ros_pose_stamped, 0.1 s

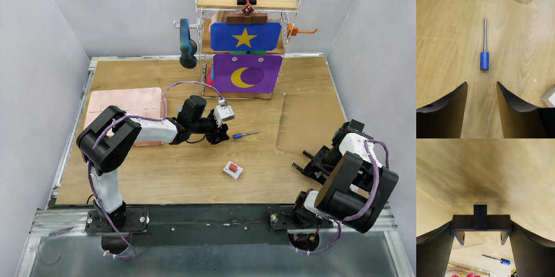R 172 -373 34, 2 -1 -100, -71 71 -2, 72. L 308 -71 58, 24 -84 -48, -96 -28 0, 40. Camera -167 -19 861, 49 2 -87, -1 -100 -2
right_pose: {position: {x: 0.1722, y: -0.3725, z: 0.0343}, orientation: {x: -0.384, y: 0.923, z: -0.006, w: 0.007}}
right_gripper: {position: 0.0717}
left_pose: {position: {x: 0.3081, y: -0.0712, z: 0.0582}, orientation: {x: 0.686, y: -0.517, z: 0.408, w: 0.308}}
left_gripper: {position: 0.0399}

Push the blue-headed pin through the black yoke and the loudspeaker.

right_pose: {position: {x: 0.1723, y: -0.3726, z: 0.0563}, orientation: {x: -0.384, y: 0.923, z: -0.004, w: 0.007}}
right_gripper: {position: 0.0305}
left_gripper: {position: 0.0397}
